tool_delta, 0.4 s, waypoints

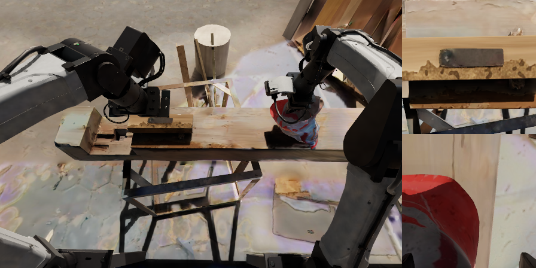R 280 501 413, -8 98 15, -3 -16 99, 65. L -150 413 319, 1 91 41, 100 0 -2, 97. Camera 585, -1 86 50, 100 1 0

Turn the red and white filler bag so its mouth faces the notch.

R502499433500500500500 L500501500500500500501
